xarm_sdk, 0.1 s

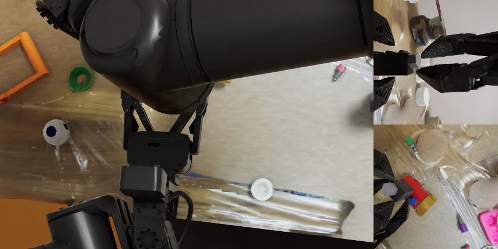R 316 18 154, 1 3 -100, -74 -67 -3, 36. L 315 26 98, 99 -1 -11, -3 -99 -13, 54. Camera 146 -210 901, 8 25 -96, 2 -97 -25
right.set_servo_cartesian([316.3, 17.6, 154.3, -178.5, 0.9, -47.8])
right.set_gripper_position(324)
left.set_servo_cartesian([315.1, 25.9, 97.8, -130.3, -80.3, -50.9])
left.set_gripper_position(484)

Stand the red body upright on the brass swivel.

right.set_servo_cartesian([316.2, 17.6, 154.2, -178.4, 0.9, -47.8])
right.set_gripper_position(337)
left.set_servo_cartesian([314.9, 22.4, 100.0, -130.7, -80.7, -51.1])
left.set_gripper_position(490)
